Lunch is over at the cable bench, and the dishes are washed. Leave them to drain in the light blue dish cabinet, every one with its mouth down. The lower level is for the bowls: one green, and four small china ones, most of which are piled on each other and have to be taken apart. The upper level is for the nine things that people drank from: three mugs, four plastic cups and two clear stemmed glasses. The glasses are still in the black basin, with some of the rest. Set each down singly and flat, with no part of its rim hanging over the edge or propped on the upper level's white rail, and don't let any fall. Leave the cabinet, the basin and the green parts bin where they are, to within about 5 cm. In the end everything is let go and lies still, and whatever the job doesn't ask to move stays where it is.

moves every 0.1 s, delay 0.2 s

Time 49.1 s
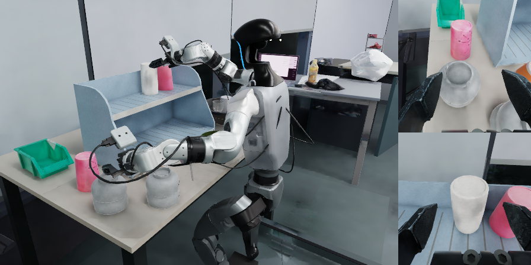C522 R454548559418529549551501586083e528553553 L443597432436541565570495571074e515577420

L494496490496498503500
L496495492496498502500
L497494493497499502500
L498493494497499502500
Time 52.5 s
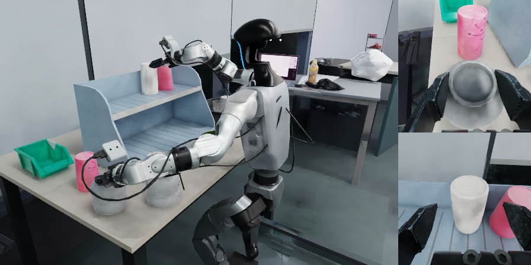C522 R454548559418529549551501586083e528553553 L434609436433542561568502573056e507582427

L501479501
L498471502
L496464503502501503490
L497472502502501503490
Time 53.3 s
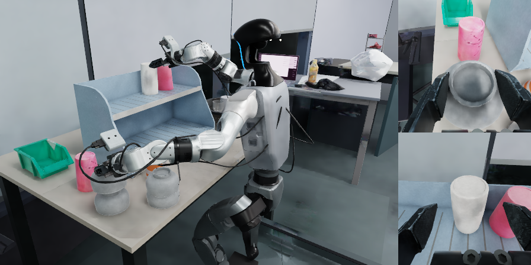C522 R454548559418529549551501586083e528553553 L434601435434544560567500574056e508578424

L498490501
L498493501
L499495501
L499497500
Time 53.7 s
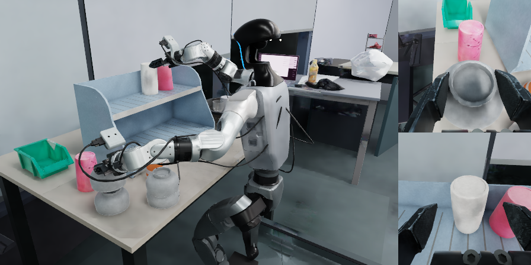C522 R454548559418529549551501586083e528553553 L434600435434543561568500573056e508578424

hold
hold
hold
L506496510
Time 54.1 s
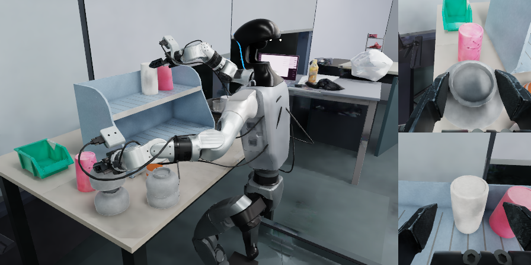C522 R454548559418529549551501586083e528553553 L434599436433542561568501573056e509577424

L512492519500501499490
L518487531500503499490
L519483535
L515487527
L515487527501501500490
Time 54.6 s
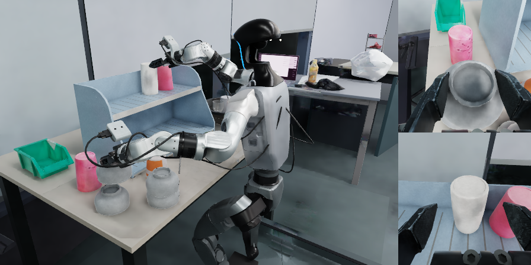C522 R454548559418529549551501586083e528553553 L438597442435544562569501572056e513577421

L516488528501501499490
L521488531
L520490533501501499490
L519493534501501499490
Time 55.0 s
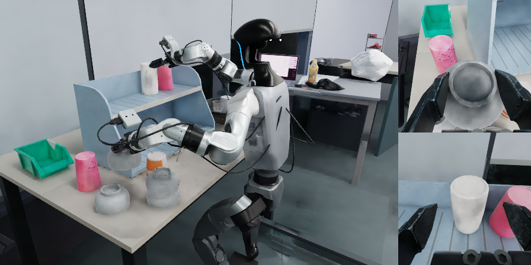C522 R454548559418529549551501586083e528553553 L444591455437544564572501570056e516578420

L519494535500502499490
L514497523
L513500523
L511501527501500499490
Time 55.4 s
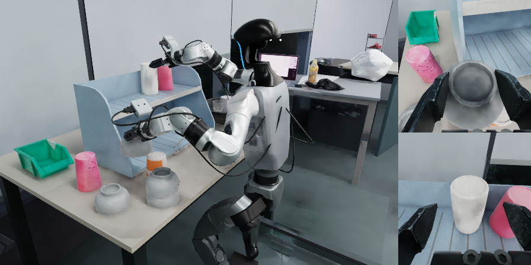C522 R454548559418529549551501586083e528553553 L450588466439544566574501568056e516579421

L514502532
L514508533
L514510535499501498490
L513510532
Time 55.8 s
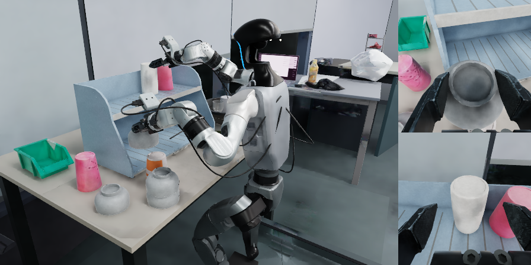C522 R454548559418529549551501586083e528553553 L454586478439542567575501567056e512582424

L512512533499501497490
L511514535500501497490
L511514533
L510516533
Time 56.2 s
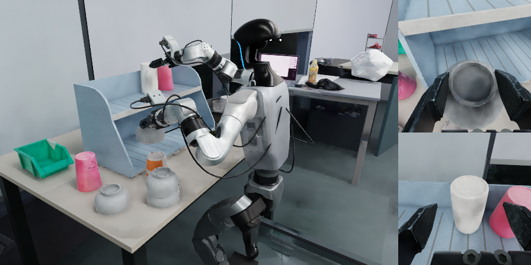C522 R454548559418529549551501586083e528553553 L457587489440543568576502565056e507584428

L509515536501501499490
L510516540
L507514528
L505514527
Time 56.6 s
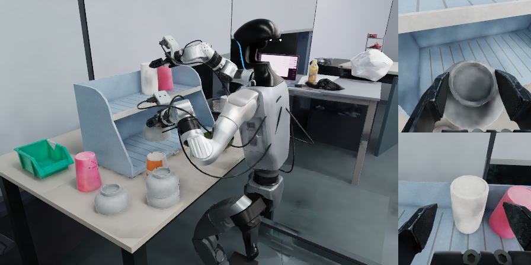C522 R454548559418529549551501586083e528553553 L461592504443543570578499563056e502589436

L505515531
L507516539500501501490
L504513527
L504514527
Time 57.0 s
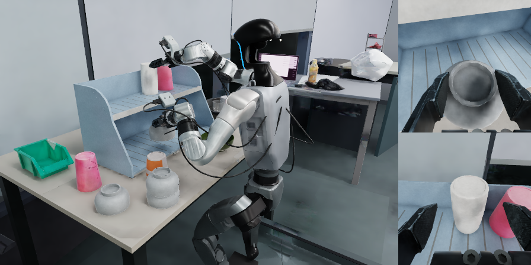C522 R454548559418529549551501586083e528553553 L464597514444543571578499562056e499593445

L505514532
L508515540
L505511529
L506511529
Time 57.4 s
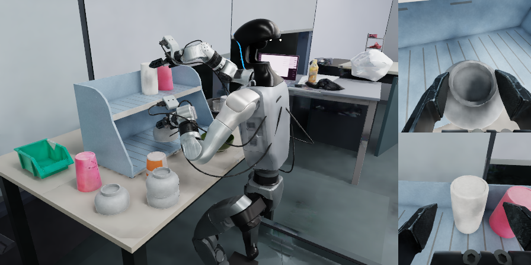C522 R454548559418529549551501586083e528553553 L465601523444544570578500562056e499596452

L507511532
L509511536
L506508527
L506505524
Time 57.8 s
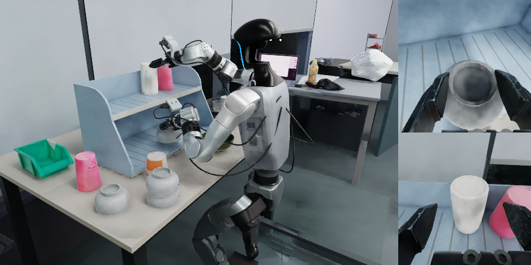C522 R454548559418529549551501586083e528553553 L467607533443545569577500563056e500599461

L507503522501500503490
L507501522
L507500519
L506498517
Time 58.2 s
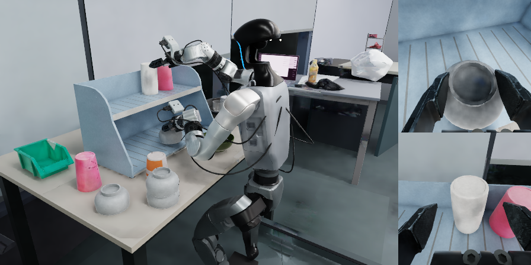C522 R454548559418529549551501586083e528553553 L468611540443546568577501564056e501600466

L506496514501502502490
L506497512501502502490
L506498512502502502490
L506500512502502502490
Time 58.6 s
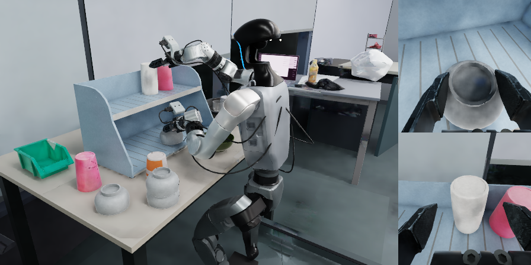C522 R454548559418529549551501586083e528553553 L468613542442546567576502565056e501600469

L507502511501502502490
L508502509500502502490
L508502508500503501490
L508501507499503501490
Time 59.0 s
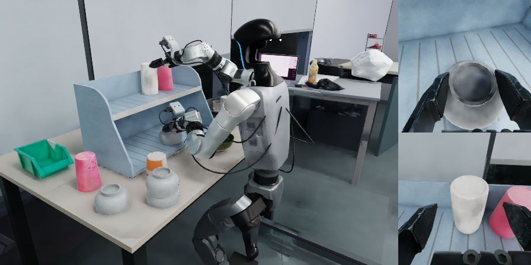C522 R454548559418529549551501586083e528553553 L467613543440544567575501566056e502600469

L509501506499503501490
L509501506499503501490
L509501506499503501490
L508501505499503500490
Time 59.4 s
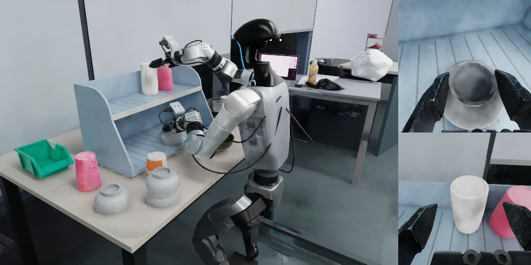C522 R454548559418529549551501586083e528553553 L467613544440543568575502566056e502601470

L506501504
L504501502
L502501501
hold
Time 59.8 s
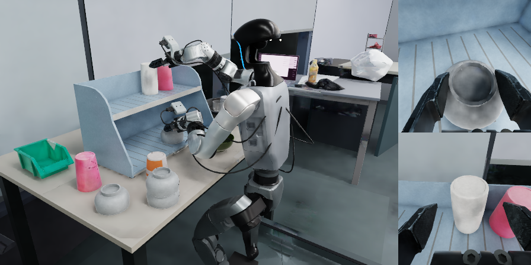C522 R454548559418529549551501586083e528553553 L469613545441544568577502564056e502601470

hold
L501501500500500500519
L501501500500500500519
L499499500501499500514
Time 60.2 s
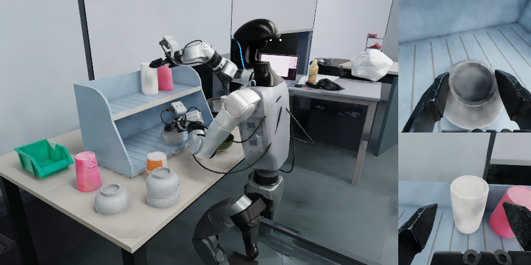C522 R454548559418529549551501586083e528553553 L469614545442544569578503563060e502601470

L496498499
L496497499
L497497499
L498497499
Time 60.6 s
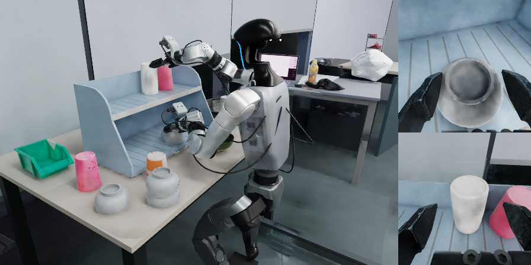C522 R454548559418529549551501586083e528553553 L470614545443545569578502563074e502601470

L499491500
L499485501
R506496510498503499493 L504485496
R512493519497506498493 L509488492
R519490529495509496500 L512489489
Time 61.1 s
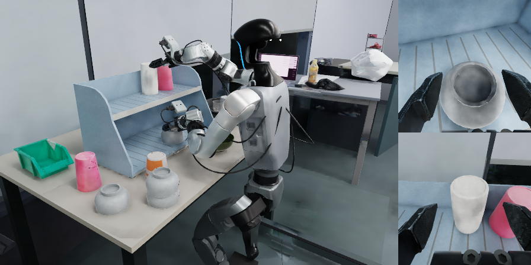C522 R455548559418529549552501586082e529552553 L469611545441544568577503564074e502601471

R522488532493511496500 L512490488
R519490527494509496500 L510492490
R519493527494509496500 L510492491
R521495530494510496500e503491501 L510493490
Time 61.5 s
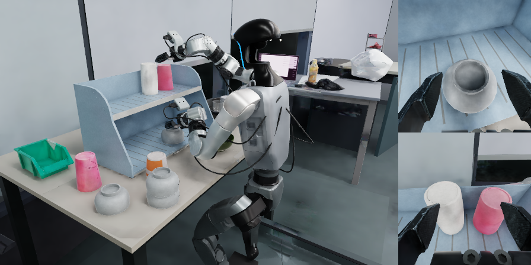C522 R461544570426536557562504578077e531548555 L473607541442543569577502564074e503601469

R523495533493511496500e504489500 L511493489
R516496523496507497500 L508496493
R517499524497508497500 L505498497
R520502528497509496500 L503500500
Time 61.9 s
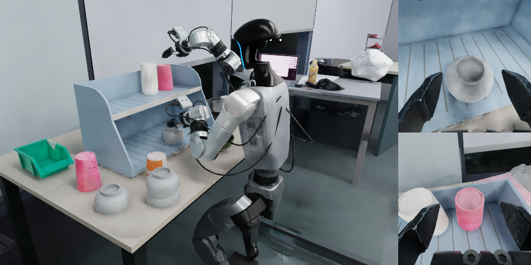C522 R467543579433543561570506571077e533545555 L475605538441543569577502564074e504602468

R524502534496511496500 L502501500
R516501522497507497500 L502501500
R516505522497507497500 L502501500
R519508526497509496500 L502501501
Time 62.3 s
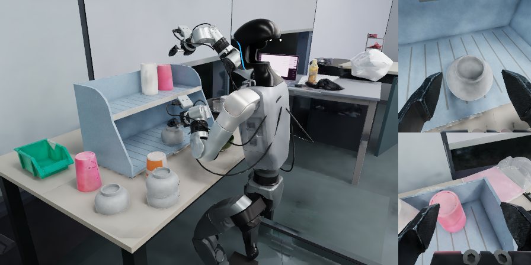C522 R475543590443549566578508562077e536542557 L476604537442543569577502564074e504602468

R525509533497511496500
R517506522499507497500
R518508521499507497500
R520511524499508496500
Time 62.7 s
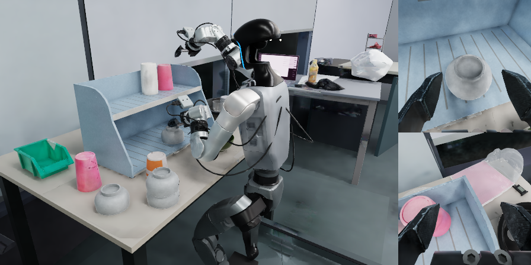C522 R480546598451554568584508554077e538541558 L476604537442543569577502564074e504602468

R526515531498511496500
R518512521499508496500
R519512519499507497500
R523514521499508497500
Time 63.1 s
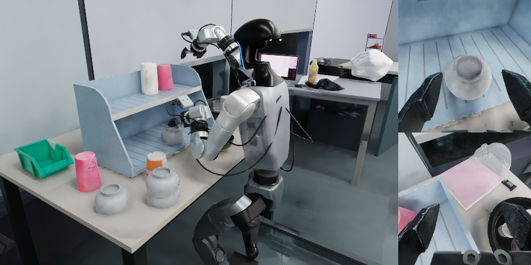C522 R488549607460557572589507545077e541541560 L476605538442544569577502563074e504602468

R528517525499510497500
R517508515500506499500
R518508514500506499500
R522512516500507499500
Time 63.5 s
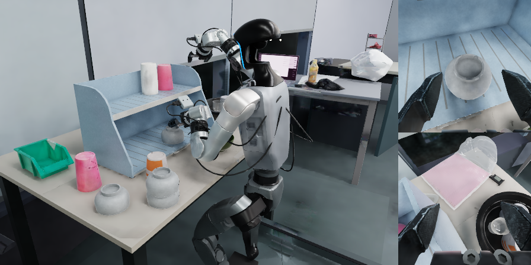C522 R496555615470560574594504535077e544544563 L476605538442544569577502563074e504602468

R529517520499508499500
R516508511500504500500
R517508510500504501500
R522513512500506500500
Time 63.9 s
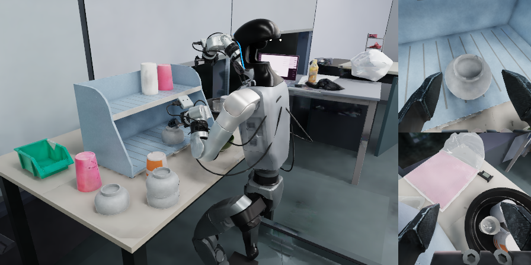C522 R504560620477562575596503527077e547548566 L476605538442544569577502563074e504602468

R528518515500508500500
R516508509501505501500
R517508508501505501500
R524512509501506501500
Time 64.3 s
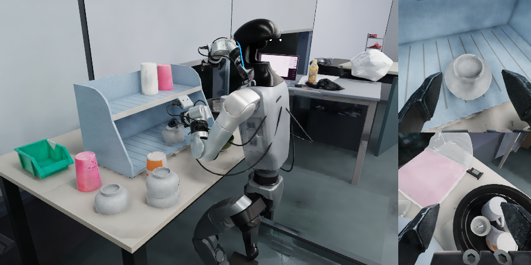C522 R513567626485562577598502518077e553553569 L476605538442544569577502563074e504602468

R532517512500508500500
R518507507501504501500e508513502
R518508506500505501500e507513502
R528513508501508500500
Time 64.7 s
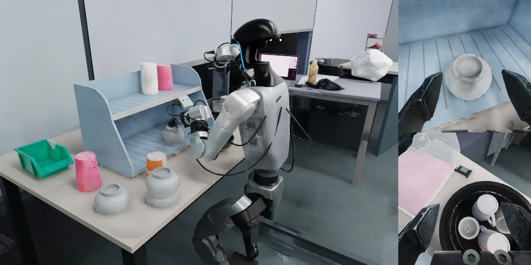C522 R521572629490563577599502511077e558558571 L476605538442544569577502563074e504602468

R537517509501510499500
R522506506502506501500
R520505503501506502500
R528510502500508501500
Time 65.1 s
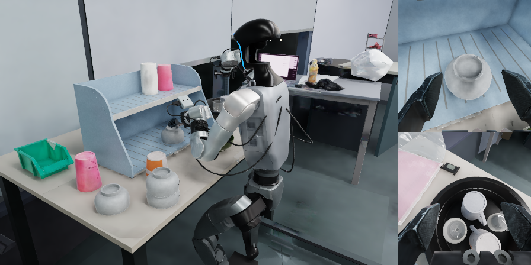C522 R531578632499563577600500501077e563564571 L476605538442544569577502563074e504602468

R536515502500510500500
R522505501501506501500
R522505500502506502500e510513497
R526508500502507501500e512515496
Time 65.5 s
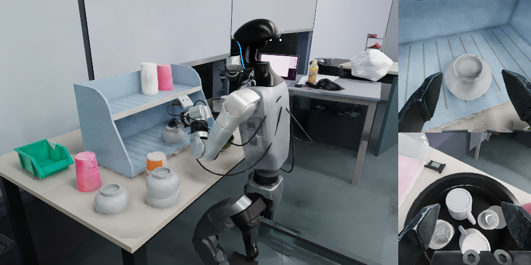C522 R540584632506564576600499492077e568568571 L476605538442544569577502563074e504602468

R531510500501509499500
R526505501502508499500
R515502501502504500500
R512504501502503500500
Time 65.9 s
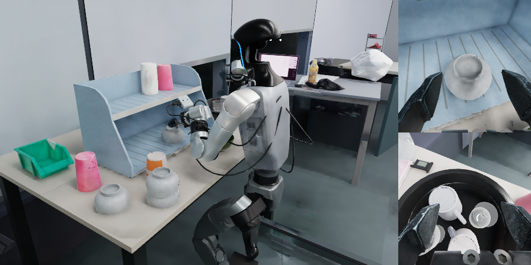C522 R549589632512565575599500483077e573573569 L476605538442544569577502563074e504602468

R511505501501503500500
R511506501501503499500
R510504501
R509504501501502499500
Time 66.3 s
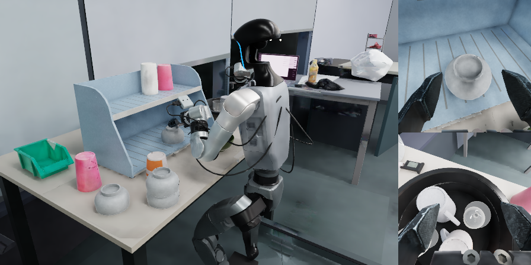C522 R553591632515565574598501480077e575575569 L476605538442544569577502563074e504602468

R508503501e501506498
R508503501501502499500
R509503501501502498500
R508500501502502498500
